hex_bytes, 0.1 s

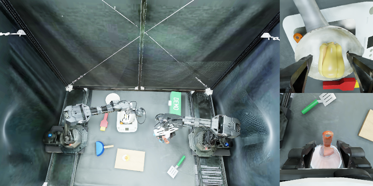R 204 1115 195, 13 93 -36, -96 2 -28, 51. L -68 1204 380, -1 100 0, -11 0 -99, 61. Camera 1263, 2 90 43, 100 -3 0

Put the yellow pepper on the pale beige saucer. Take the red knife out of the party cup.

80080080080B8037FF2DE800800800800800800000
